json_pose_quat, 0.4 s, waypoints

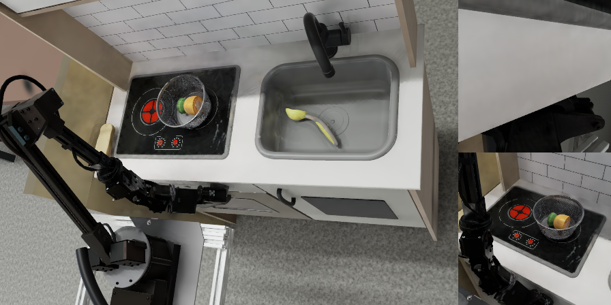R 137 -70 -60, 11 -61 -78, 0 -79 62, 37. Camera -17 -503 700, 27 46 -84, 11 -89 -45
{"arm": {"position": [0.137, -0.070, -0.060], "rotation": [0.325, 0.944, 0.019, 0.054], "gripper": 0.037}}

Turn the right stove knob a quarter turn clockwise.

{"arm": {"position": [0.139, -0.071, -0.060], "rotation": [0.172, 0.985, -0.011, 0.034], "gripper": 0.000}}
